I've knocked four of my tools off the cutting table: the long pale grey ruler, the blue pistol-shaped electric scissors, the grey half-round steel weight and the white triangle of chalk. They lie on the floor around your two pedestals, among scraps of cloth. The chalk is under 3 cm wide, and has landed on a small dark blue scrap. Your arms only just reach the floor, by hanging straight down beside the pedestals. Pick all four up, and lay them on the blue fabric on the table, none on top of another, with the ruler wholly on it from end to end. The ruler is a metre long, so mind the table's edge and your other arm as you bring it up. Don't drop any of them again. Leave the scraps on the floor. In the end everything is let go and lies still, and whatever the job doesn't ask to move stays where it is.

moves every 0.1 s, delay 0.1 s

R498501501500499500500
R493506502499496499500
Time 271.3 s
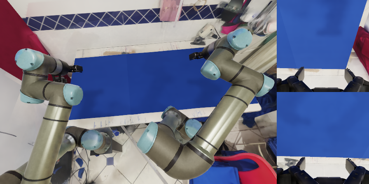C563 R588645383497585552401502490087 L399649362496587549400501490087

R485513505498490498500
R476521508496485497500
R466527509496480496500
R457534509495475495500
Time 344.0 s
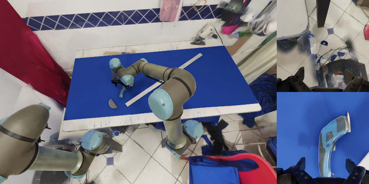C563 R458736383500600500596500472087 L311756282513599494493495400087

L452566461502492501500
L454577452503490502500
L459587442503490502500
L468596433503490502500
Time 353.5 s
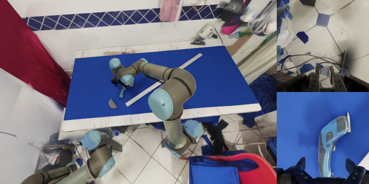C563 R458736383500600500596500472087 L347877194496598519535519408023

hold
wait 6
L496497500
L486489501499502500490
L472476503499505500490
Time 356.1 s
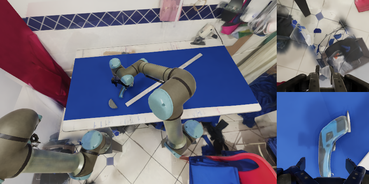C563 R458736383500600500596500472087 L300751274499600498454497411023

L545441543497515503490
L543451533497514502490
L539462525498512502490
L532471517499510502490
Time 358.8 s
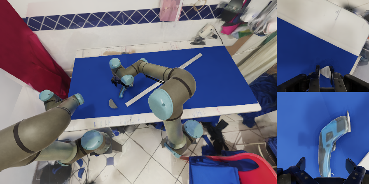C563 R458736383500600500596500472087 L352750331500600500414500449023

L501508499
L501504499500500500518
L501502500500500500518
L500501500500500500518
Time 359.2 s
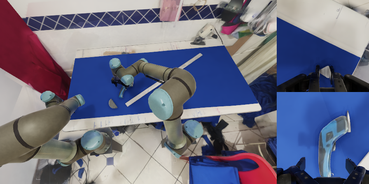C563 R458736383500600500596500472087 L352752331500600500414500449029

L500501500500500500512
hold
hold
hold
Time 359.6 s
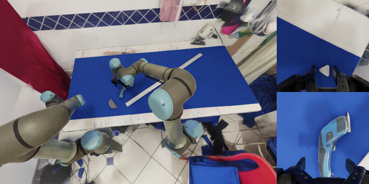C563 R458736383500600500596500472087 L352752331500600500414500449041

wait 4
L500494500500500500540
L500488500500500500540
L500483500500500500540
L500482501500500500535
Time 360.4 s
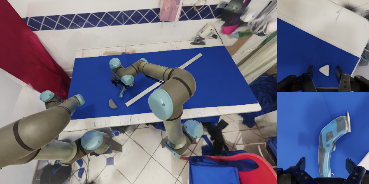C563 R458736383500600500596500472087 L352749331500600500414500449065

L500482501500500500522
L499485501500500500510
L499486501
L499485501
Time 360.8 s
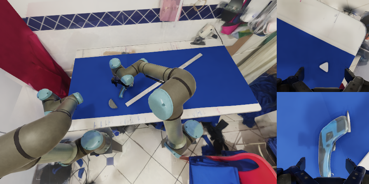C563 R458736383500600500596500472087 L352744331500600499414500449087

L500482501
L500482501
L500482501
L500486501
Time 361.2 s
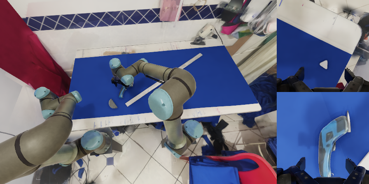C563 R458736383500600500596500472087 L352738331500600499414500449087

L500492501
L500497501
hold
hold
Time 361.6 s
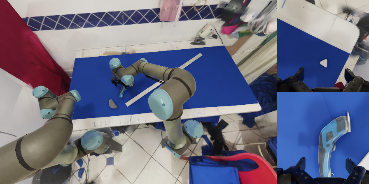C563 R458736383500600500596500472087 L352736331500600499414500449087

hold
hold
hold
hold
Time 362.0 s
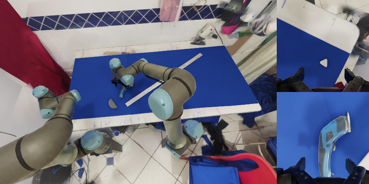C563 R458736383500600500596500472087 L352736331500600499414500449087

hold
hold
hold
hold
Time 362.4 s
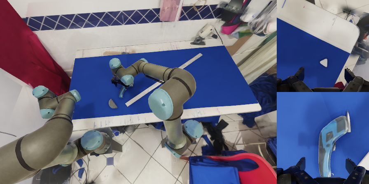C563 R458736383500600500596500472087 L352736331500600499414500449087

hold
hold
hold
hold
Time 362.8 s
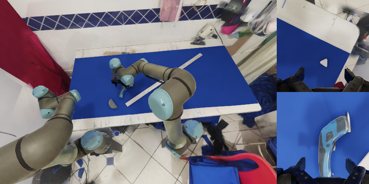C563 R458736383500600500596500472087 L352736331500600500414500449087

done
